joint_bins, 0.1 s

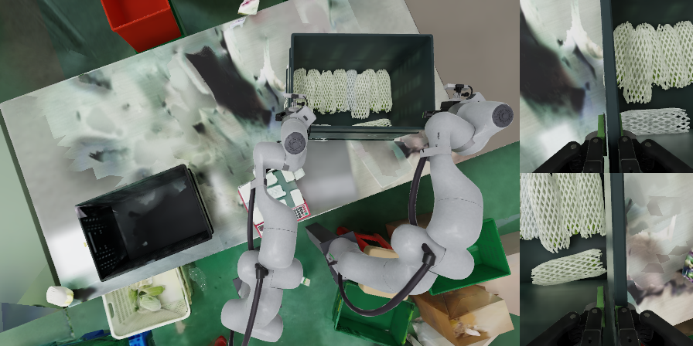R joints -42 17 -5 -93 9 126 -27, 515 -765 324, 28 -13 -95, -40 -92 1, 12. L joints -40 42 10 -64 -5 139 -7, 747 -219 317, 50 -27 -83, -41 -91 5, 12. Camera 493 22 1355, 6 -2 -100, -37 -93 -1

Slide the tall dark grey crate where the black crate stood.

127 128 128 127 128 128 127 0 126 128 129 128 128 127 126 0
